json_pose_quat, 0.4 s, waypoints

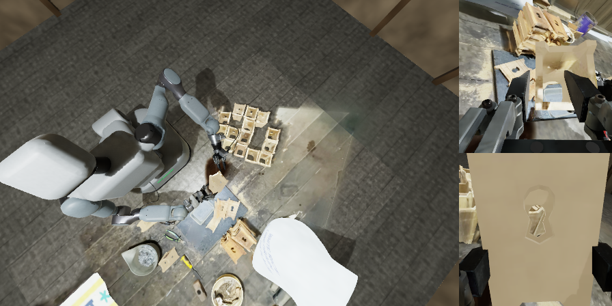R 373 236 280, 12 97 -20, 95 -6 32, 78. L 325 358 381, 80 -46 -38, -23 -82 52, 36. Camera 411 341 1449, -12 12 -98, 69 72 0
{"right": {"position": [0.373, 0.236, 0.280], "rotation": [0.336, -0.489, -0.599, -0.537], "gripper": 0.078}, "left": {"position": [0.325, 0.358, 0.381], "rotation": [0.297, 0.830, 0.031, 0.471], "gripper": 0.036}}

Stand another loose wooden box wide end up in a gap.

{"right": {"gripper": 0.036}, "left": {"position": [0.368, 0.328, 0.355], "rotation": [0.299, 0.833, 0.029, 0.465]}}
